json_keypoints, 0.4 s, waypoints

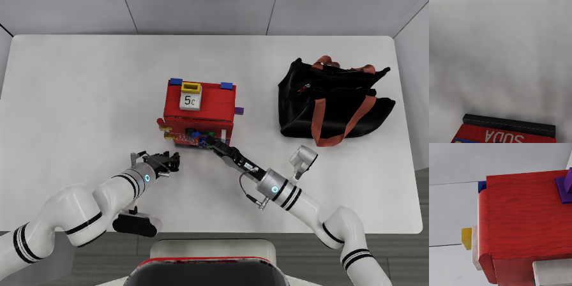R 328 -4 170, 58 81 1, 0 1 -100, 24. L 313 99 104, 47 -29 -83, 17 96 -24, 20. Camera 147 -11 866, 25 0 -97, -1 -100 0
{"right": {"points": [258.0, -101.8, 169.3, 328.2, -4.7, 192.5, 328.0, -4.2, 148.1]}, "left": {"points": [256.9, 134.3, 203.4, 316.9, 118.0, 98.9, 310.0, 79.9, 108.5]}}

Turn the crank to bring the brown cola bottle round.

{"right": {"points": [258.1, -103.9, 157.1, 328.7, -6.8, 179.2, 328.2, -6.5, 135.0]}, "left": {"points": [256.9, 134.4, 203.4, 316.9, 117.9, 98.9, 310.0, 80.0, 108.5]}}
